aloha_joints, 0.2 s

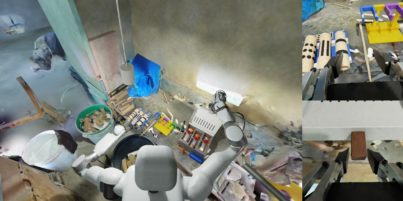R joints 61 45 -112 52 -18 46 -44, 678 -563 357, 41 -26 -88, 54 84 0, 38. L joints 28 -37 18 -96 -55 31 8, 603 151 165, 62 -50 -60, -62 -78 0, 60. Camera -110 18 1335, 67 2 -74, 4 -100 1
[0.482, -0.645, 0.316, -1.681, -0.953, 0.534, 0.148, 0.60, 1.057, 0.778, -1.960, 0.915, -0.317, 0.801, -0.761, 0.38]

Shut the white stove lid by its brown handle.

[0.482, -0.645, 0.316, -1.681, -0.953, 0.534, 0.148, 0.60, 1.054, 0.783, -1.976, 0.906, -0.317, 0.800, -0.740, 0.31]
